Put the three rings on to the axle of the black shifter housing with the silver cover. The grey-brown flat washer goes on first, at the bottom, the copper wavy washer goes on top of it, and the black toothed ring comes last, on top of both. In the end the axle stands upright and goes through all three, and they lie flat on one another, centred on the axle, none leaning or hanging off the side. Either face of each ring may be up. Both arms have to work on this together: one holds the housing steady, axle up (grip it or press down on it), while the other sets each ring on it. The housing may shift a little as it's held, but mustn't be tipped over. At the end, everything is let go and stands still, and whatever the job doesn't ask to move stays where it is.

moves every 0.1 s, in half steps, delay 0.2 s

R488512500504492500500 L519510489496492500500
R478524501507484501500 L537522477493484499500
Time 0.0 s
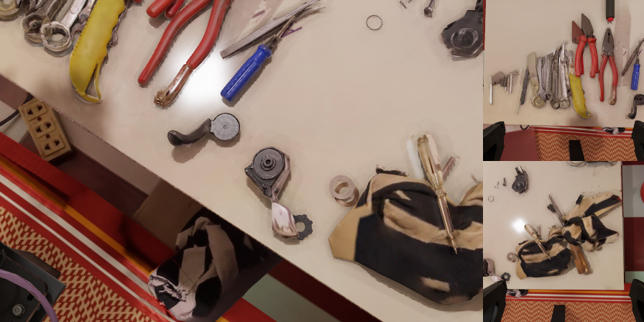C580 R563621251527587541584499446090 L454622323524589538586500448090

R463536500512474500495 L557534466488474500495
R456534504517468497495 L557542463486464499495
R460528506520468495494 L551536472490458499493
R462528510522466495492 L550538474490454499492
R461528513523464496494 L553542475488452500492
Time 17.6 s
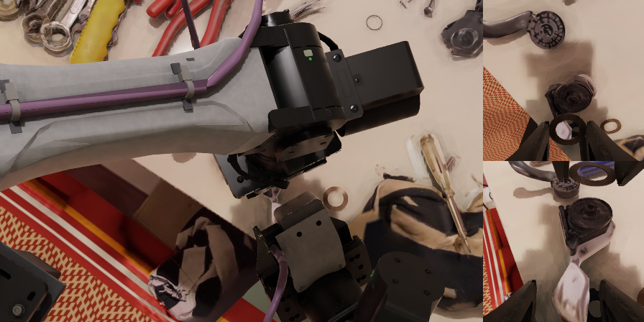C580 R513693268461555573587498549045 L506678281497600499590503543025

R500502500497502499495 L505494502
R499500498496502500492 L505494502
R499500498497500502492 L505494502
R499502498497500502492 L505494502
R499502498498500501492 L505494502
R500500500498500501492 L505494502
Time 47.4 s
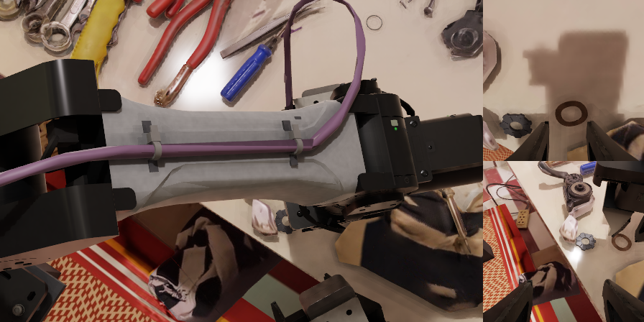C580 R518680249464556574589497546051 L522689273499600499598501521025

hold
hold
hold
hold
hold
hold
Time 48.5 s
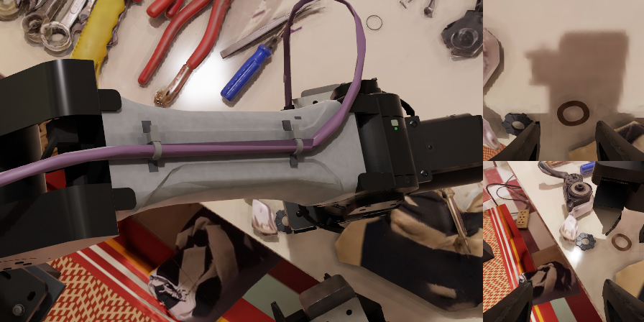C580 R518680249464556574589497546051 L521689273498600499598502521039

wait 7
L500504500500492500500
L500506500500484500500
L502508499500470500500
L504510500500458500500
L504512500500452500500
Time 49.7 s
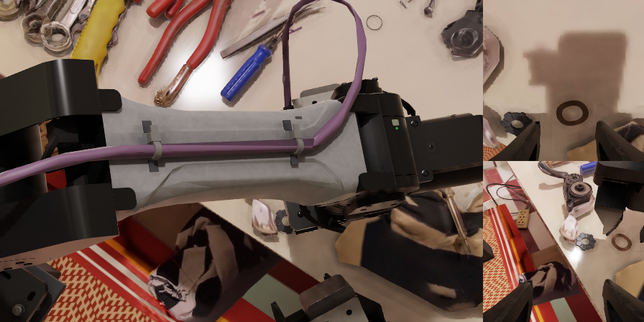C580 R518680249464556574589497546051 L521689273498600499597502524039

L507512501501452497500
L510512501501456497500
L510514501501462497500
L508518502501474497500
L508520502501482497500
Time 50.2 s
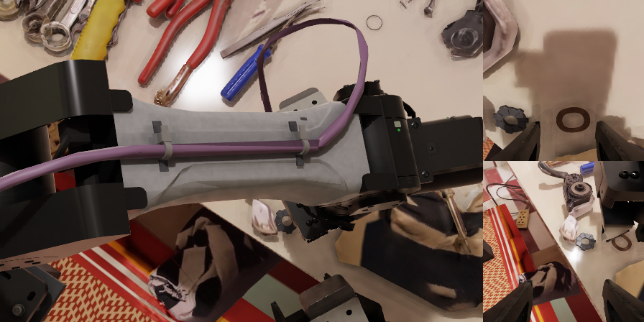C580 R518680249464556574589497546051 L521691273497600499588503547039

L507516501500490496500
L504512500501492497500
L502510499
L497510499
L498510501
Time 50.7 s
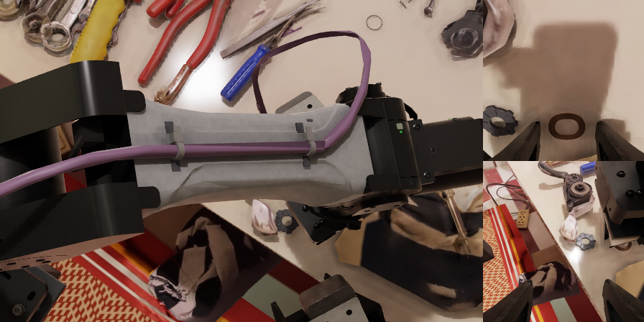C580 R518680249464556574589497546051 L523693273498600499584502554039

L498510501
L497510499
L497508499
L498506501
L498506501
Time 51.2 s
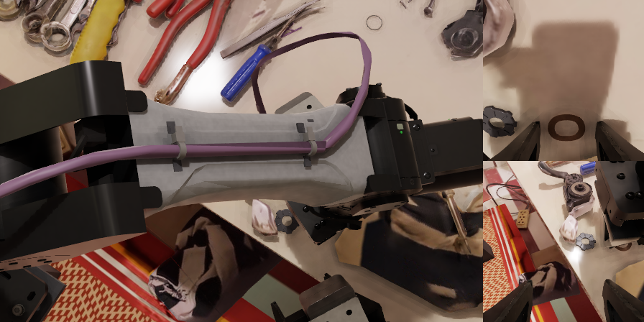C580 R518680249464556574589497546051 L523693273498600499584502554039

L497506499
L497506499
L497506499
L498506501
L497506499
L497506499
L496506500500498500495
L496506500500498500495
L496506500500500500495
L496506500500500500495
L496506500
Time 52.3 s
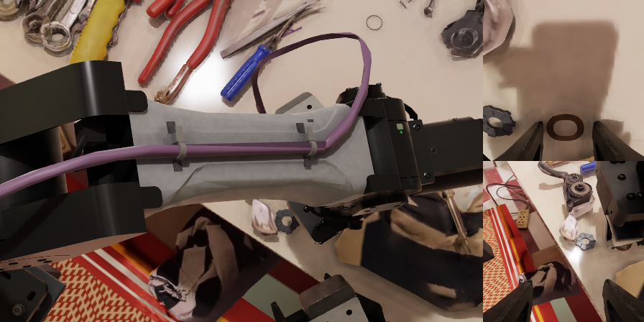C580 R518680249464556574589497546051 L523693273499600499584502555034

L495506498
L495506498
L495506498
L495506498
L495506498500500500495
L495506498500500500495
L493506499498498501495
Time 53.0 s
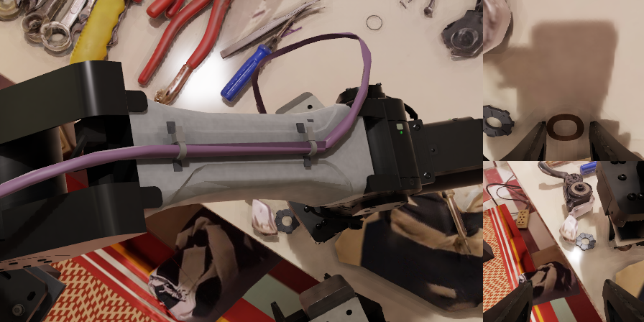C580 R518680249464556574589497546051 L523693273499600499584501555029

L493506499499498503495
L492506498499500503495
L494506497499500503495
L492506498499500503508
L493506499
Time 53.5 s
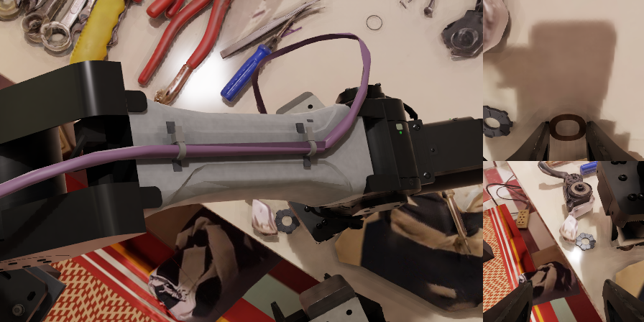C580 R518680249464556574589497546051 L523693273499600500584501555025

L493506499
L493506499
L492506498
L492506498
L492506498
L492506498
L493506499
L493506499
L493506499
L492506498
L494506497
L492506498
L493506499
L493506499
L492506498
L497502499
L502500499
L502476499
L502452499
L503424501
L505400502
